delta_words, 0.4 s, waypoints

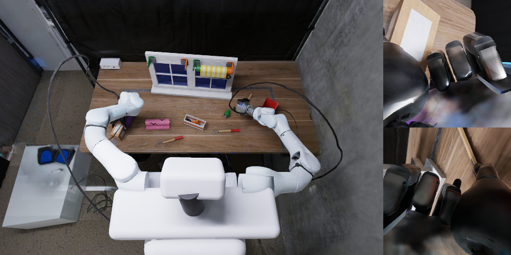R 314 1254 791, 34 70 62, 87 0 -48, 33, tips -23 -140 244, -22 -183 245, -5 -142 145, 20 -138 143, 37 -147 131. L -474 1252 639, -6 75 -66, -93 20 31, 73, tips -51 125 233, -53 211 231, -20 155 132, 0 156 130, 15 166 116. Camera 1308, -1 89 46, 100 2 0

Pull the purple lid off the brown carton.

R right 0 open 2t500500500i500501500r500500500 L right 1 down 2 away 2 tipaway 0 close 43t504510500i504491500
